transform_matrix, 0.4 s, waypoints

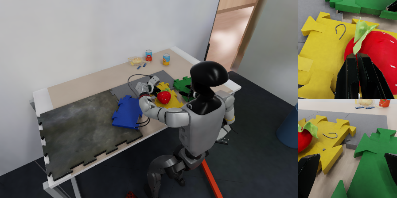R 318 -173 64, 92 36 -18, 36 -93 -2, 83. L 369 -10 82, 7 -84 -54, -100 -10 2, 3. Camera -354 467 828, 63 -35 -69, -48 -88 0
right matrix: 0.175 0.362 0.916 0.318 0.046 -0.932 0.359 -0.173 0.984 -0.021 -0.179 0.064; gripper: 0.083
left matrix: 0.070 -0.995 0.071 0.369 -0.534 -0.097 -0.840 -0.010 0.842 0.021 -0.539 0.082; gripper: 0.003

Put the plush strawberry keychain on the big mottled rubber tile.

left matrix: 0.069 -0.995 0.070 0.369 -0.535 -0.096 -0.839 -0.009 0.842 0.020 -0.539 0.110; gripper: 0.000
